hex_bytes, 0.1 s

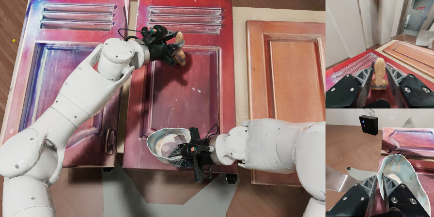R 32 875 116, -71 71 -6, -7 1 100, 8. L 48 823 476, 71 48 52, 61 -4 -79, 27. Camera 1001, 0 96 29, 100 0 0

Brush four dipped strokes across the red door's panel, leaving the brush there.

800800800800800800F2181F83983C800800800FFF
